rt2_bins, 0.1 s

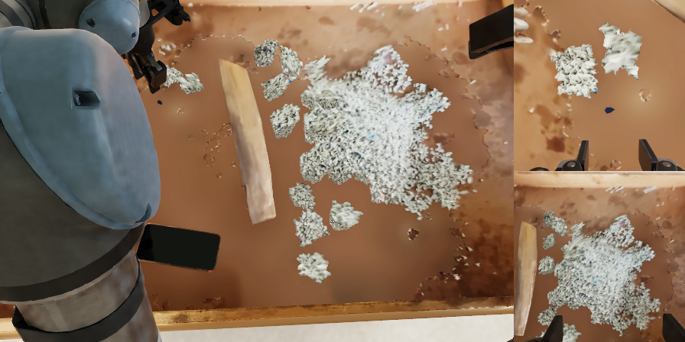R 380 -307 433, 49 0 -87, 1 -100 1, 88. L 638 171 89, 0 0 -100, -76 -65 0, 48. Camera 67 6 767, 46 -6 -89, -7 -100 3

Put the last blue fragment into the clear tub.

0 128 128 128 128 128 128 0 128 127 117 128 128 128 172
